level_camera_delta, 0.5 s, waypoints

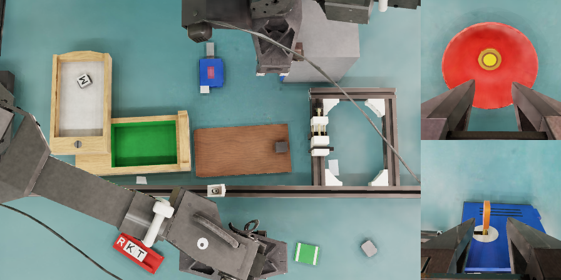R 81 675 279, -1 100 1, 0 -1 100, 28. L 25 746 -55, -1 100 -8, -100 -1 2, 32. Camera 804, -1 98 18, 100 1 0

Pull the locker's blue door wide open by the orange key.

R505529499500500499501 L500500500500500500501
